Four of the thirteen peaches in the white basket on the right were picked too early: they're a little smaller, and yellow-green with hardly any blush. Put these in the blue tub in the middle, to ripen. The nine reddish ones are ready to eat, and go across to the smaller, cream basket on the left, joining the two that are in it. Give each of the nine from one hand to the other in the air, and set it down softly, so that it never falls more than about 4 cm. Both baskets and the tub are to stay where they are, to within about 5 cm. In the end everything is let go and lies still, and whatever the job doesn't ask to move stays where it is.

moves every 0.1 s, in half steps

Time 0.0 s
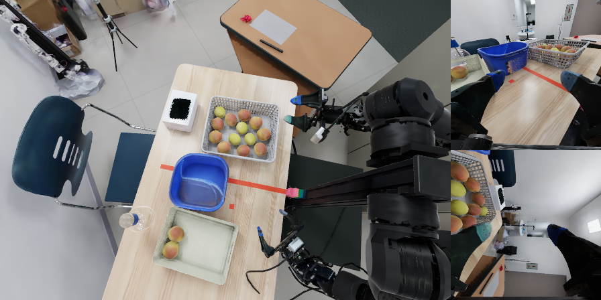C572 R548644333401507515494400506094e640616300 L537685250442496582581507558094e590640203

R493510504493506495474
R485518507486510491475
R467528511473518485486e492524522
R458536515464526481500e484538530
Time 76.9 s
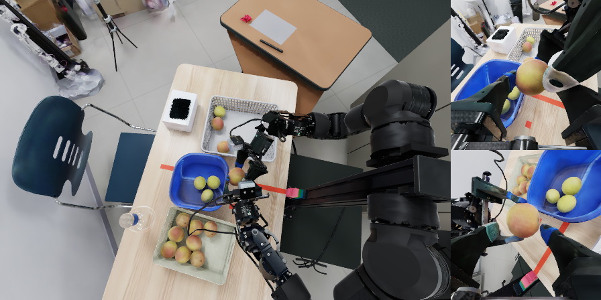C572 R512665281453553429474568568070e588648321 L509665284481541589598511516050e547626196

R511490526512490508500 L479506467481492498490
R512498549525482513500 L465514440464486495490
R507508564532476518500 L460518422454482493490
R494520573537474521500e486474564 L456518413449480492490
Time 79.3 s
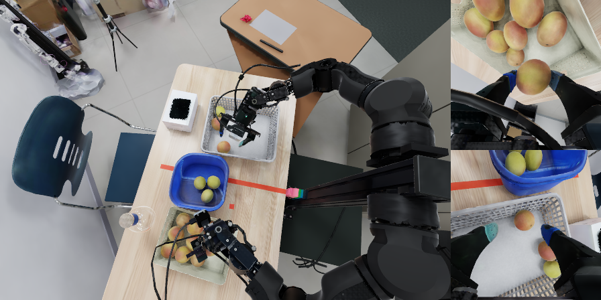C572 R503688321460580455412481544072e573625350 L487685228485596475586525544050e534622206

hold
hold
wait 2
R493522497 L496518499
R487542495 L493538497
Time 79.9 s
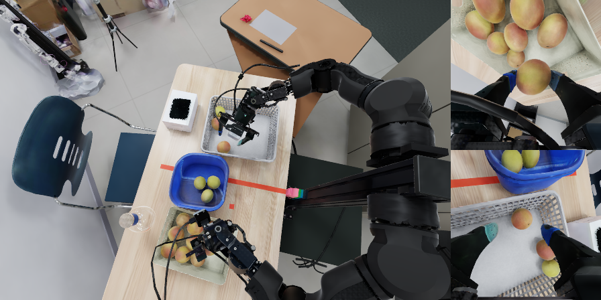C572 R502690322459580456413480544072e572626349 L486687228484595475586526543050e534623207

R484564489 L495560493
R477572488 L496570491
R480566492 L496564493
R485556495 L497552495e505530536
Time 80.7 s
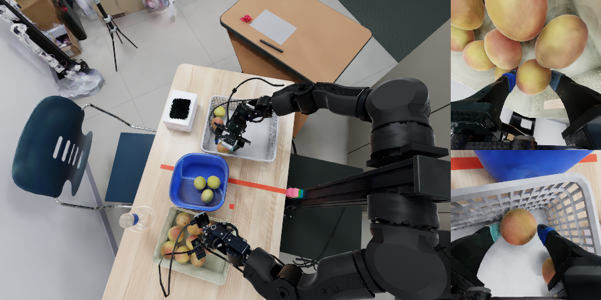C572 R497707320459580456413480545055e560631335 L485703226486596475587524543056e535629215

R501504496500500500460 L498502498500500500510
R501502496500500500468
R507486496495502497469 L501482504509502502500
R512470500491506494470 L504466509517504505500
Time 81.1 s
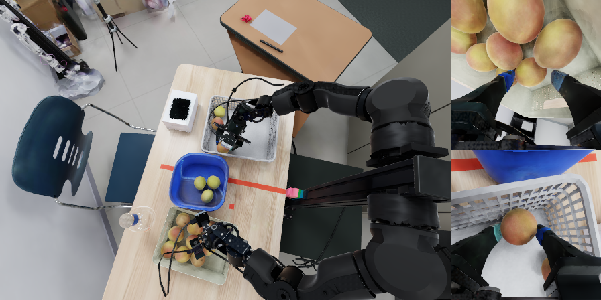C572 R497705321460580456413482546049e561631337 L485701228484596479588524542061e536629213

R520440496480516490470 L514448520530510508500
R527424491474520485490 L526438527538514509500
R528414476468522484490 L536438536545516509516
R527416464466524482490 L537442542547516511516
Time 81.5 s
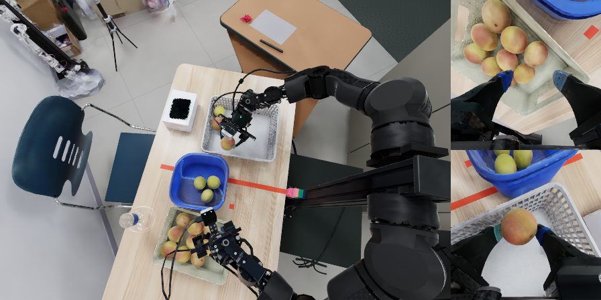C572 R501693320461577450420499560049e570628346 L488690236477597505590520539068e541625200

R523422451466524482490 L542446547547516509509
R524432444467524480490 L544450548546518507500
R520440435465524480490e520488516 L543452553547518509500
R516446429466526482490e516494509 L543454553547516509500
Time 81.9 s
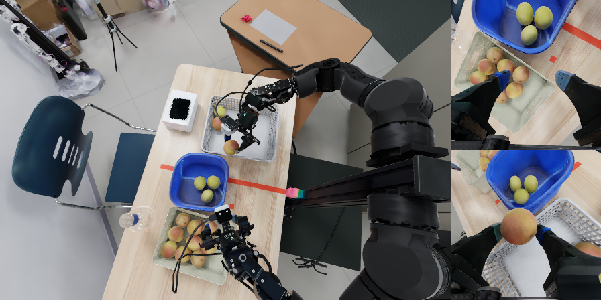C572 R505678309459568440439529574049e576626351 L496677249472584546594514531076e549621191

R517458423467524480490 L546454556546518507500
R516458415465524480490 L546456556546518507500
R511462414465524480490 L544456558549518509500
R510464406465524480490 L546458558547518509500
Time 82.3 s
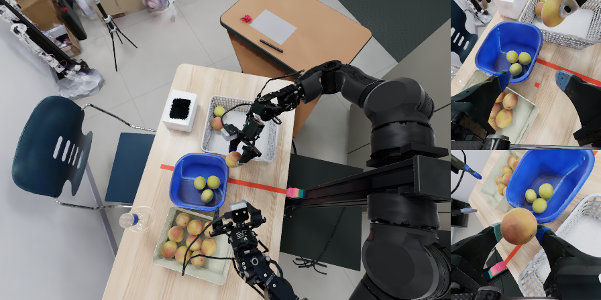C572 R507671294456561434461553575049e578628349 L505666263475560576597512522076e554620188

R510470416470520484490e516552456 L541464551540516506500
R508470427473516489490e519556451 L536468546536514505500
R506478448480512492490 L523478534527508503500
R505486464487508495490 L517486525518506500500
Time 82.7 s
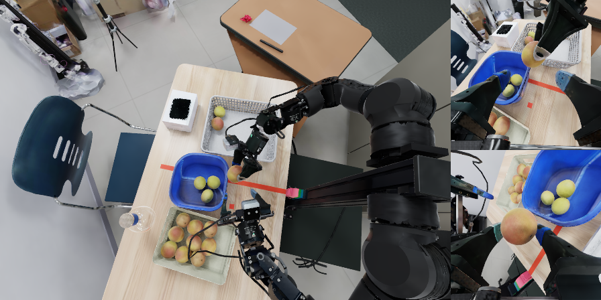C572 R508667283453556431475566571049e580636343 L511660271480541589598512516076e555622188

R502488481491504498490e508518480 L508494511508502500500
R502492487e507514484 L503500504e494494499
R501494494 Le494492499
R501494494
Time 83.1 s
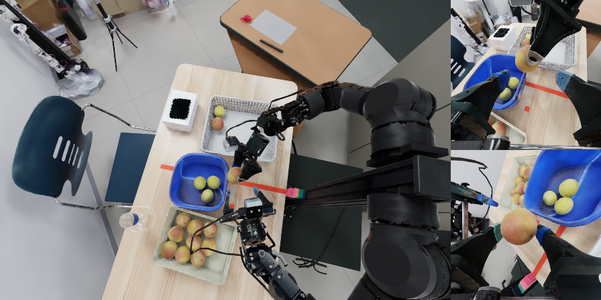C572 R508667281453555431477568570049e581638341 L512660272482539590598511515076e555622188

R501494494 L495496497
R501494494 L495498497
R503496495 L497500496
R501498496
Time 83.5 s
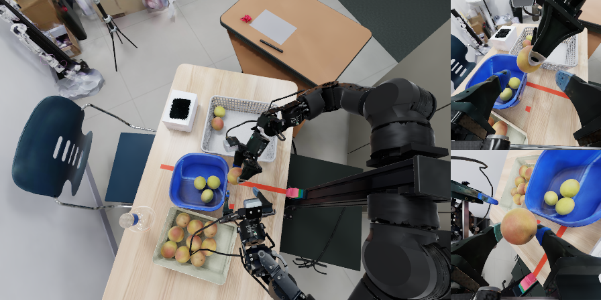C572 R508666281453554430476568569049e581638341 L512660272481539590598511515076e555622188

hold
hold
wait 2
L495508517
L488514533
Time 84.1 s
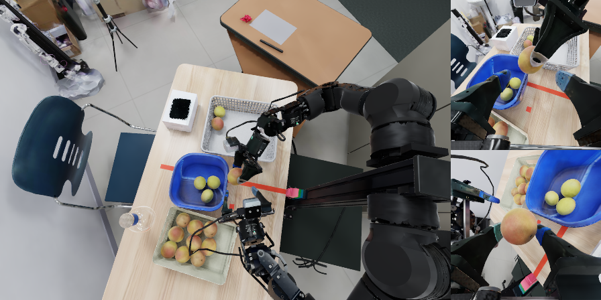C572 R508666281453554430476568569049e581638340 L511660273481539590598511516076e554623189

L486518550
Re510518478 L485520558
Re513522473 L491514547502502500492
L496508533502502500492
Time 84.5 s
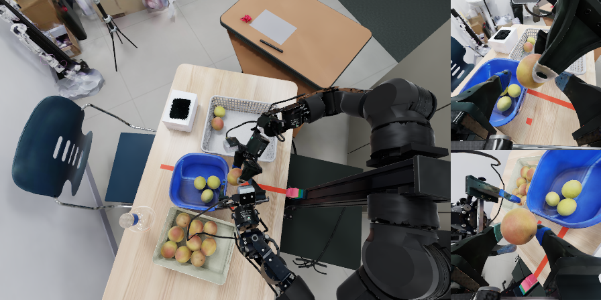C572 R508666280453553430476569568049e582640338 L508663282481538591598511516072e550628195

L499506516500502500460
L500504510498502500460
Re508514480 L501504504498502500461e490494502
Re509512482 L498502502498500502467e492494500
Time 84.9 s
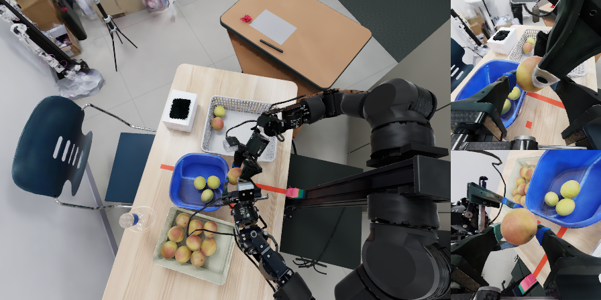C572 R508666281452554430476568569049e582641337 L508664283482538591598510516050e549629196

R502498500500500500526 L500502500498500502468
R502496502500500500526 L500502500500500500468
R509492516508498498520 L491506484495494493468
R515490534516498497500e511500502 L482508469491488485490
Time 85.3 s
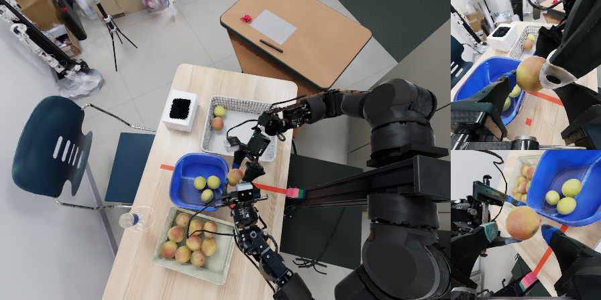C572 R510665282454555431475567570073e583641337 L507666281481542589598508518050e549628196

R507496566532500496500e502492512 L472516442480478473490
R499506586544500493500 L469520427474470464490
R488520600551500492495 L471520418472468461490
R478522604552498494495 L478520419472466461490
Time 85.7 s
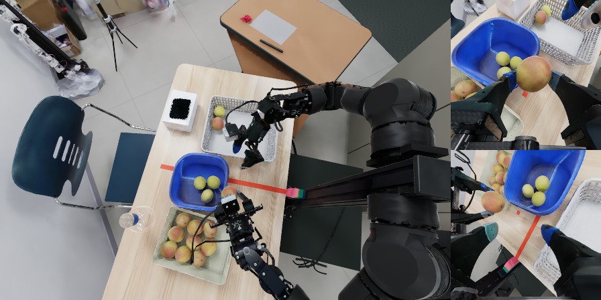C572 R509667298458575449477545586071e580637341 L503671267478564574592487538050e549624192

R478536602551498490500 L480522420472466461490
R474540605551500490500 L482524422472468461490
R472540604551500490500 L480524422472466461490
R472542604553500489500 L480524420472464461490
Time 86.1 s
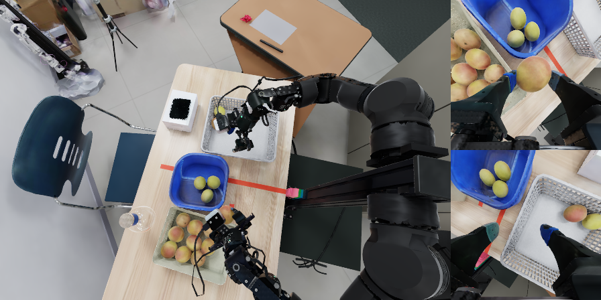C572 R504674318464591479477514596069e574632344 L500677251485583554573473562050e548620191

R471544602551500490500 L485524424472466461490
R473544597549500488500 L485526425472466461490
R475540587545500489500 L487524435474470462490
R477534576539498492500 L488522441477472466490e478524533
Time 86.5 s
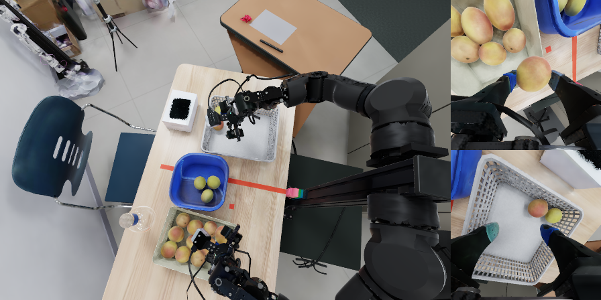C572 R499682337470595509475483595069e567629343 L498683235501595532548471583050e544620194

R484524554527500494500 L488514462485478476490e486526529
R491518536519502494500 L492512481493484483490
R493508516509500496500 L501508494496494491490
R497502505
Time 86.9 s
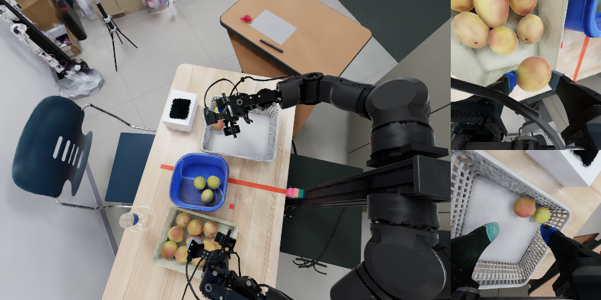C572 R497686343473594519475474593069e563629341 L497685230508596527537472589050e542623197

L498498502
hold
hold
hold
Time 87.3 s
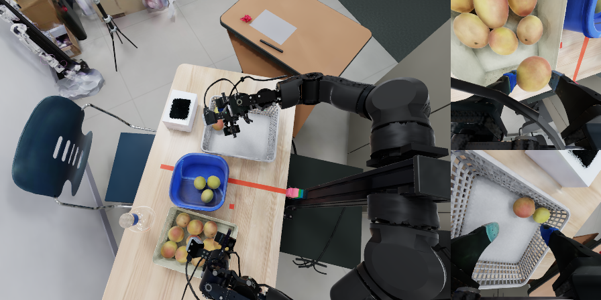C572 R497685343472594520474473593069e563629341 L496685230508596527537472589050e542623197

hold
hold
hold
hold
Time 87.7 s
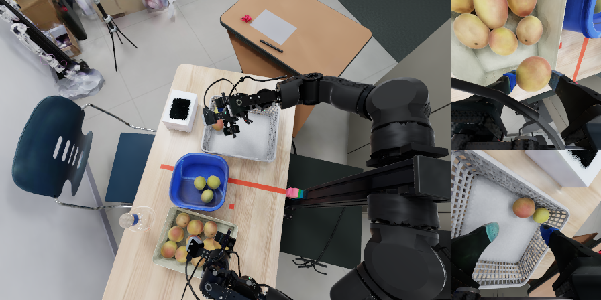C572 R497685343473594520474473593069e563629341 L496685230508596527537472588050e542623198

hold
R495522505502496502500 L500518502
R488544513505490505500 L503536504
R487564517509486504500 L509558504
R488576521509484502500 L515568505
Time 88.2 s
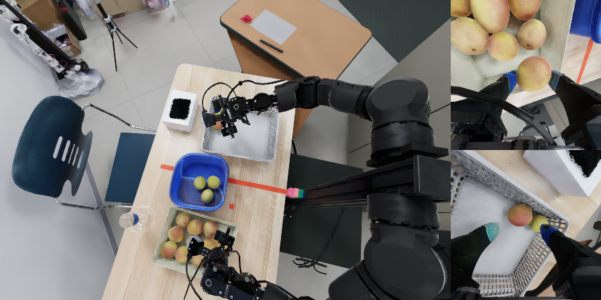C572 R493694345466592521469468589069e561630338 L496691231505596527538473589050e542626200

R491572518509486502500 L518562507
R494558522509490502500 L514552507e506534529
R493534514505492503500 L509536506e505528525
R494520509504494501500 L512526508
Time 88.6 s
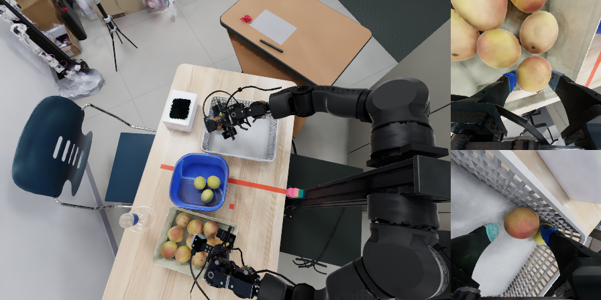C572 R492705348464590522463464586069e557631332 L497700232506596527538473589050e542630204

R495510507502498500460 L509516504501500496514
R496504503500500500460 L504508501500500498513
R498500500500500500463 L504504501500500498510
R498500500500498500467 L504504499
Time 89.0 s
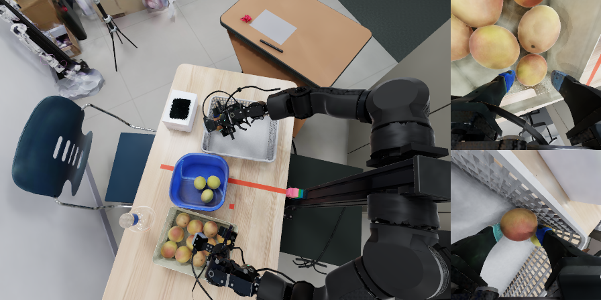C572 R492705349464590523462464585052e556631332 L498701232507596527537472589061e543631204

R502484489494500501467 L500486500505506505500
R504466481486502503468 L498468500509510513500
R505444456473502506490 L496442503515518524500
R514436438462504506490 L501428506520524531500
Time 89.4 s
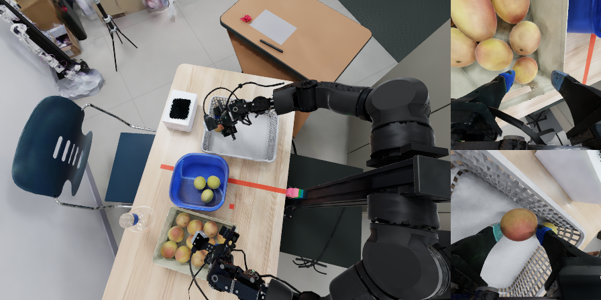C572 R493698342464593511464476590052e562631337 L496693235498594535550470581061e546629199

R516434417456504507490 L507428517523528534516e549486449
R521438410454504505490e546518513 L513434526524528536516e549488460
R523442410454504505490e544522504 L522446540526528536510
R525444409454506505490 L529452543523530534500
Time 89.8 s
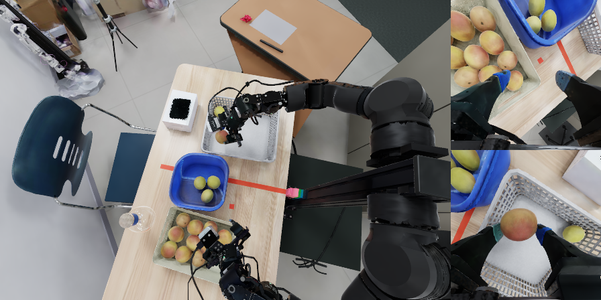C572 R498687324462590481468506595052e570634340 L498678243483582555573473563077e554626191

R525446411454506505490 L532456547521530535500
R525446409454506505490 L531458553524530536500
R527450411454508505490 L534462558523530534500
R527450409454506505490 L537466560523530534500
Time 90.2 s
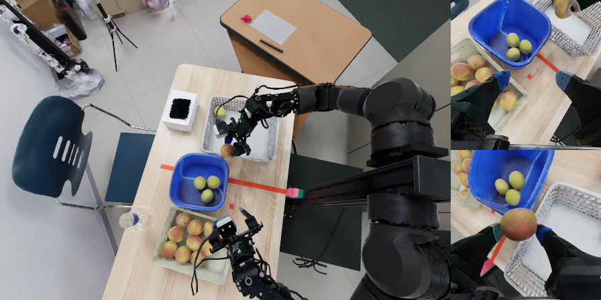C572 R503677306458579455473536589052e577638339 L503669255476565572590487542077e559625188

R526450407454506505490 L535466564526530536500
R525448403452506506490 L536468566525530534500
R523454414458504504490e531528463 L533470563522528530500e495504505
R520460427464504503490e529526460 L528472558522524526500e487500505
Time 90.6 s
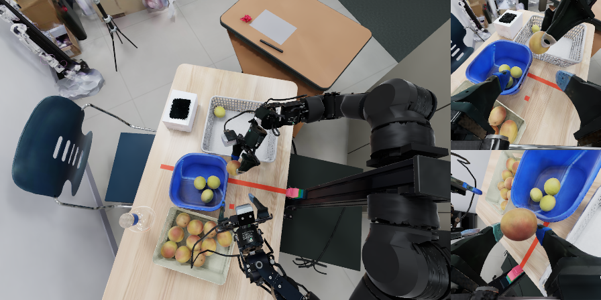C572 R508669288455562435475561575052e583642334 L510662267479545587598504522077e560627189

R512468449474504503490 L520482537512518520500
R509478465482504504490 L507486523507510515500
R503486485490502502490 L503492514503504505500
R501492494 L503498505
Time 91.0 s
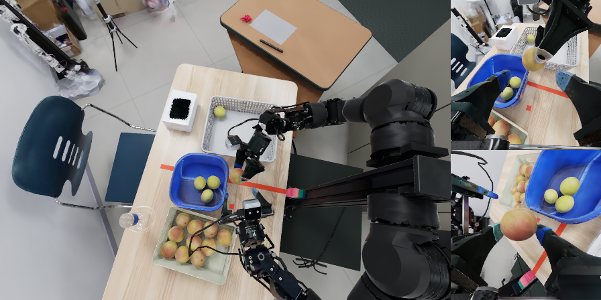C572 R510666282454554430475568569052e586645331 L511659271481539590598511516077e559628190

R498494498
R498496498
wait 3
L500508518
L500514539
L497516556
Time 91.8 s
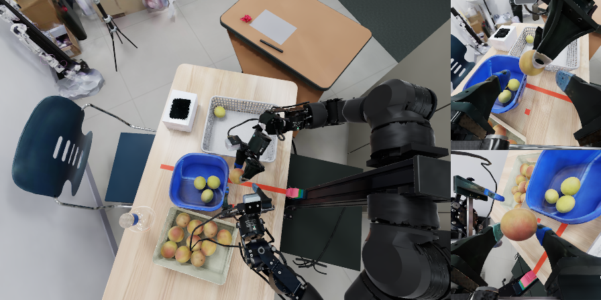C572 R510666282454554430475568569052e586645330 L511661276481540590598511516077e558630192

L494520560
L493514546502500502491e473512526
L494506532504502501491e475500515
L493502514500502502460
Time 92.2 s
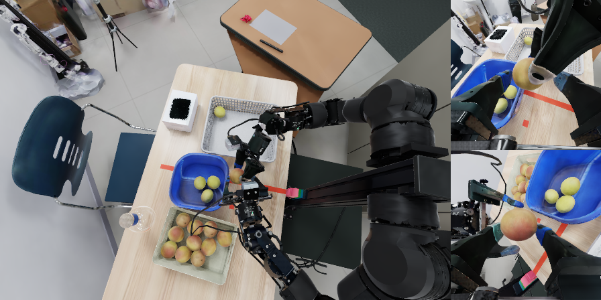C572 R510666282454554430476568569052e586645330 L511665284482539590598511515070e554633197

L493498505500500502460
L501498504500500500461
L503500505502502498466
R500500502500500500526 L503502504502502498466
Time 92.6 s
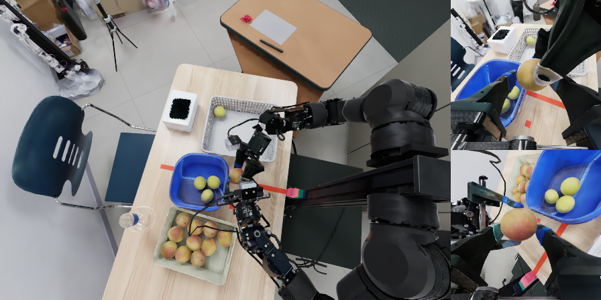C572 R510666282453554430476569569054e586645330 L510664284480539590598512516052e553633198

R502498502500500500526 L503500504502502500466
R509494515506504501520e512502498 L494504489495496495490e492484489
R512490528512508500500e517500505 L480506471488488492490e491476484
R512496551522514496500 L467514439475478487490
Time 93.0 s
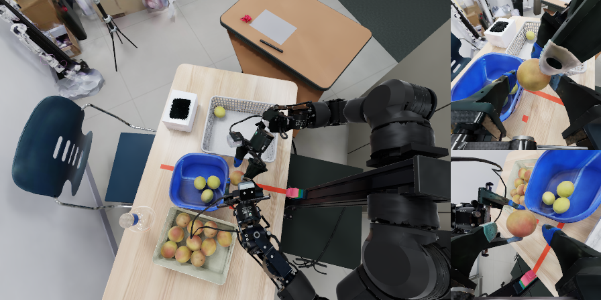C572 R510663285450556434478565573075e587644331 L509667281480546586598506520052e552631196

R510504571530520496500 L462514424471470479490
R503516587536524495487 L463516416467468476490
R500524590538524494487 L465516415465466476490
R494528593538526494493 L469514416465466476490
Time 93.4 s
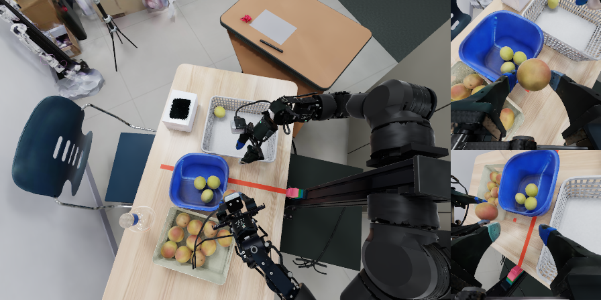C572 R510665299443569455491549587064e590642336 L504671267473567569592497539052e553626192

R492532591538526494500 L471516416465468476490
R491536589537526493500 L471516418465468476490
R489538590537526493500 L469514418465466476490
R486538591538526494500 L469514416465464476490
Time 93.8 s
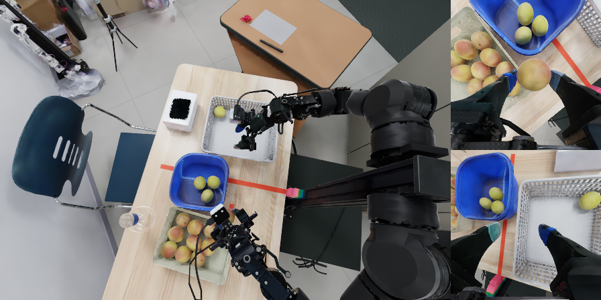C572 R508672319440579490513522597063e590640338 L499676249476589539578493562052e550623191

R484538591538526494500 L470516420465466476490
R486540591537526493500e481508487 L474518424467466476490
R484538591535526493500e478512480 L475516425467466476490
R486540584533526493500 L475516425467466476490
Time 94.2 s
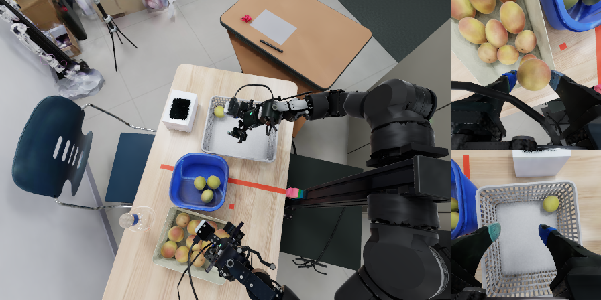C572 R504680337443579522531496595063e586641336 L496681233489599511559498581052e545623195

R486540591535528493500 L475516425467466476490
R487536576529522494500 L476514431467470478490
R488530564525520495500e469510469 L478512439469472480490
R493522546520514496500e477512468 L482508459481480485490
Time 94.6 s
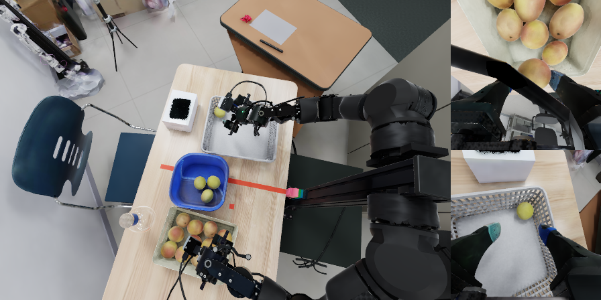C572 R501685351450574546544476586063e580643333 L493685219506599488542508590052e538623201

R498518529509510496500 L485504475488486492490
R500508518505506497500 L491500487493494497490e484484509
R500502510 L495498495e490484500
R501500504 L493494495
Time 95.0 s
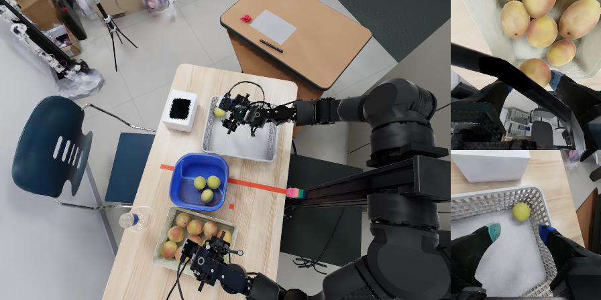C572 R501687354452573549546473585063e579643331 L492686218510598484540510591052e535622204

R501500506 L493492493
R501500504 L495496493
R501500504 L496498493
L497498496
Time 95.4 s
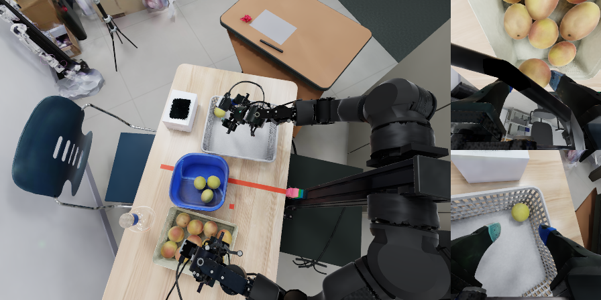C572 R501687354453573550546473584063e578643331 L491686217509598484540511591052e535621204

hold
hold
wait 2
R491522508 L502518498
R483542516 L503536495
